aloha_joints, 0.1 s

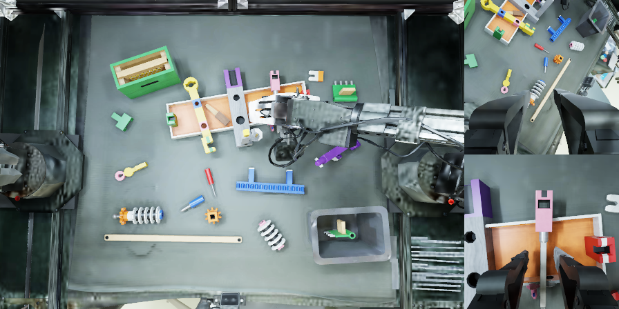R joints -17 13 24 -21 47 -96, 171 -109 36, 29 4 -96, 9 -100 -2, 32. L joints -1 -63 32 1 77 -47, 2 309 321, 0 -68 -73, -70 -53 49, 26. Camera -5 -7 717, 7 1 -100, 1 -100 0
[-0.025, -1.102, 0.555, 0.021, 1.352, -0.824, 0.41, -0.303, 0.224, 0.416, -0.373, 0.814, -1.682, 0.50]

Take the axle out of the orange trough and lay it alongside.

[-0.025, -1.102, 0.555, 0.021, 1.352, -0.824, 0.41, -0.311, 0.235, 0.420, -0.375, 0.812, -1.679, 0.50]
